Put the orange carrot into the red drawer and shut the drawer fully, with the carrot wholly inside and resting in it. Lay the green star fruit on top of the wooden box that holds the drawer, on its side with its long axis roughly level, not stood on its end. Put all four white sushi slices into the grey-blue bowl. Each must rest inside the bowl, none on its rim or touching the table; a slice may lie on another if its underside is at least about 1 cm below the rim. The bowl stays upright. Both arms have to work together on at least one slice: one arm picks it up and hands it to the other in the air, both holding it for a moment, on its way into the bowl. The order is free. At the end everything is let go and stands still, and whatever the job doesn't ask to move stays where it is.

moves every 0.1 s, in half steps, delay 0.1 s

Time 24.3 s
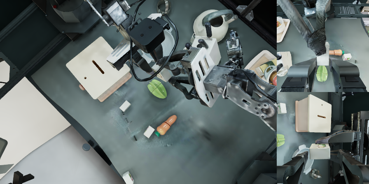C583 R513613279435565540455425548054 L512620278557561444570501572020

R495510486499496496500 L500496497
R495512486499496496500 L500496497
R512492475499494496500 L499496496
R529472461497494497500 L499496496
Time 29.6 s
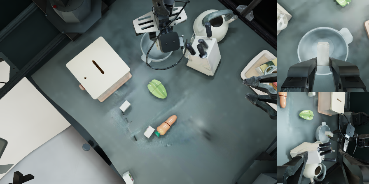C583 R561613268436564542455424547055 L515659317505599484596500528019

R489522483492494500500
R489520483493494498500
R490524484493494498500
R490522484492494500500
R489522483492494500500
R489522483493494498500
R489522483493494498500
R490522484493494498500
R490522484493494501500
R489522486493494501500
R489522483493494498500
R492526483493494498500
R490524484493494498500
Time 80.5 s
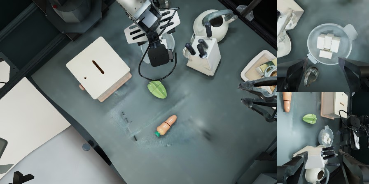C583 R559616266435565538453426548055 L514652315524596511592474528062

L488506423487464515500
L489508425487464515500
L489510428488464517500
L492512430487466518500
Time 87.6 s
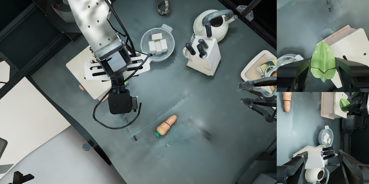C583 R559616266435565538453426548055 L486638283500600500599500513043

L444492531500528500490
L448494527500526500490
L453498529500524500490
L454498527500524500490
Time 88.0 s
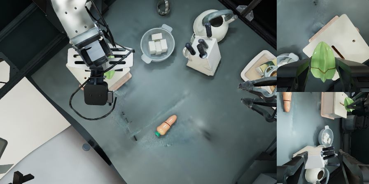C583 R559616266435565538453426548055 L477637288500600500600500497043

L460500525501522501490
L476500518500514500490
L478504515501518501490
L480506514501526501490
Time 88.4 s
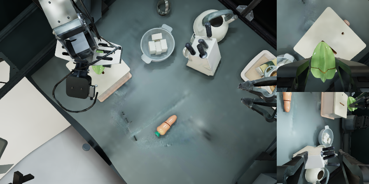C583 R559616266435565538453426548055 L471636291501600500599499486043

L481506512501524501490
L488510508500514500490
L493516507
L496520504
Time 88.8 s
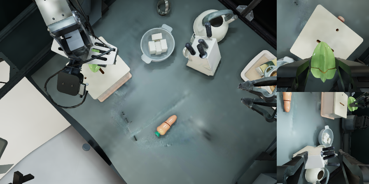C583 R559616266435565538453426548055 L469637292501600500597499476043

L496520504
L497518503
L497512503
L496510504
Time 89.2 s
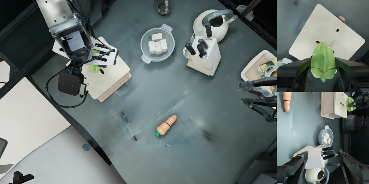C583 R559616266435565538453426548055 L469639292501600499597499475043

L497508506
L497508506
L498506504
L497506503
L497506503
L496506504
L497506503
L498506504
L496506504
L496506504
L496506504
L497506503
L497506503
L497506503
L497506503
L497506503
L497506503
L497506503
L497504503
L499504501
L499504501
L497504503
L499504501
L497522503
L498536504
L498542504
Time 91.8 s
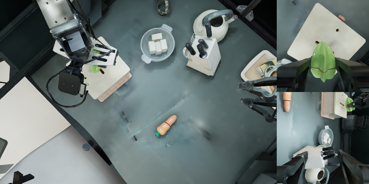C583 R559616266435565538453426548055 L468641292501600499597499475043

L500540503
L500528503501500501517
L500516503501500501517
L498508504504500502514
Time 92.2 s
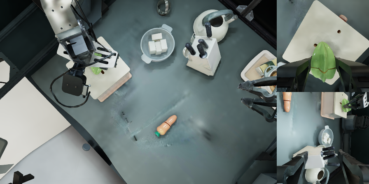C583 R559616266435565538453426548055 L468646293501600499597499475050

L500506503
L500506503
hold
hold
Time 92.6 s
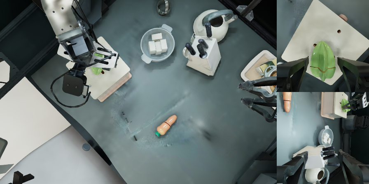C583 R559616266435565538453426548055 L468647293501600500597499474058

L501476501
L500450500
L500440497503508497488
L499442493506518492488
L477464473512528489492
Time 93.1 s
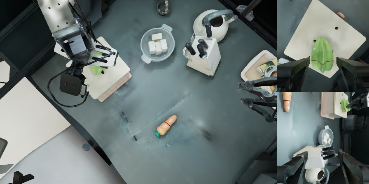C583 R559616266435565538453426548055 L468641294501600504596501472050

L454478455516534485500
L461492462513524490500
L458496459513524490500
L459498454516526488500
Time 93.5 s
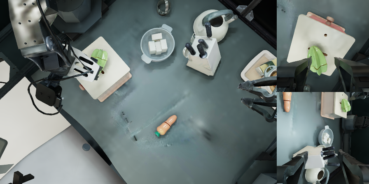C583 R559616266435565538453426548055 L462638288508599512590498456046

L464498462512520492500
L460506461513524490500
L461516457514526486500
L456532454517530486500
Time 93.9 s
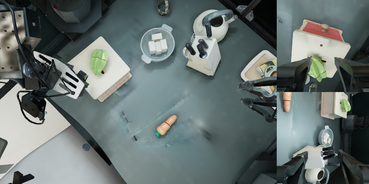C583 R559616266435565538453426548055 L455640282516597520582498443046

L456540459516530488500
L471536467512522489500
L482532476509516492500
L489526480506514494500
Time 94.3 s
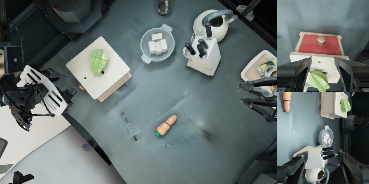C583 R559616266435565538453426548055 L448647276527593527572499430046

L492522483504512496500
L493518487502510496500
L495510489500508497500
L499508493
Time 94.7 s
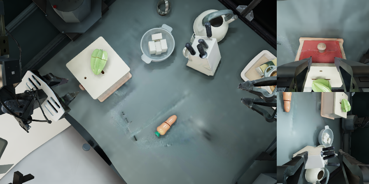C583 R559616266435565538453426548055 L447652274531591528567500426046

L503510497
L504512499
L504514504
L504512504501502499500
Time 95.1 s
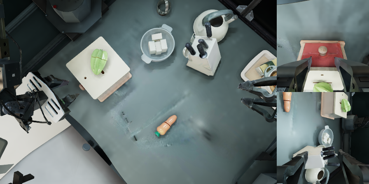C583 R559616266435565538453426548055 L447654273531591527566500425046

L506506503
L503502503
hold
L503498503
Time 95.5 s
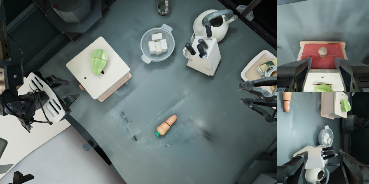C583 R559616266435565538453426548055 L447655273532591528565500424046

L503498503
L503498503
L503498503
L503498503
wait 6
L506516506
L512536513
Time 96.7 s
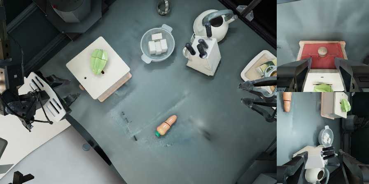C583 R559616266435565538453426548055 L447656274532590528565500424046

L517548517
L521552516
L519548515
L517542515
